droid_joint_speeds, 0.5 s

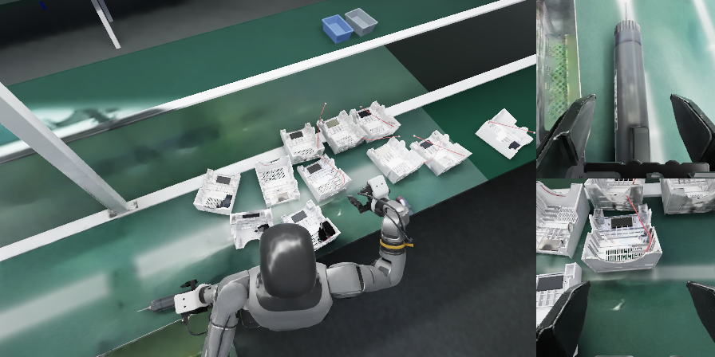R joints -12 -52 -33 -19 18 72 58, 298 -277 164, 72 31 -62, 36 -93 -5, 82. L joints 59 24 -6 -56 -53 -35 86, 9 315 65, 3 76 -65, 95 19 26, 65. Camera -120 49 1053, 48 -2 -87, -5 -100 -1

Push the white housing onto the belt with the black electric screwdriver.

[0.00, 0.00, 0.00, 0.00, 0.00, 0.00, 0.00, 0.00, -0.35, -0.35, 0.00, 0.38, 0.05, 0.15, -0.12, 0.36]
